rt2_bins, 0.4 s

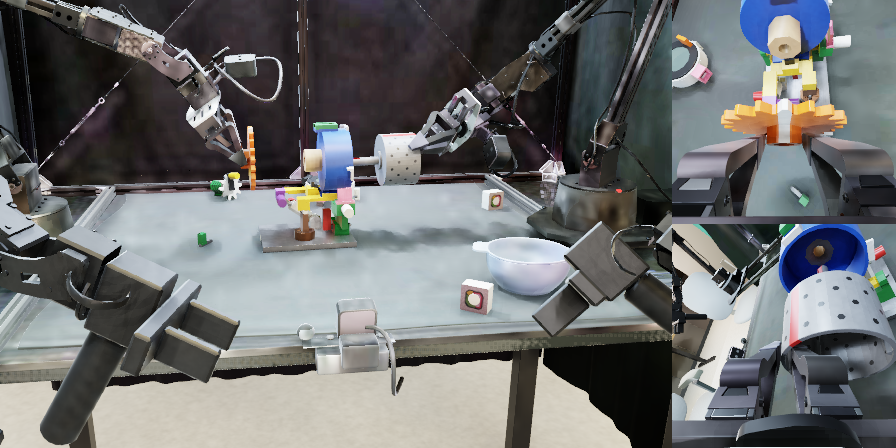R 45 -161 166, -45 81 -37, 72 8 -69, 3. L 58 135 153, 16 -58 -80, -99 -6 -16, 30. Camera -1022 106 369, 95 -11 -30, -12 -99 0

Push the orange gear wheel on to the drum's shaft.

0 128 136 128 129 127 129 255 128 128 128 128 128 128 255
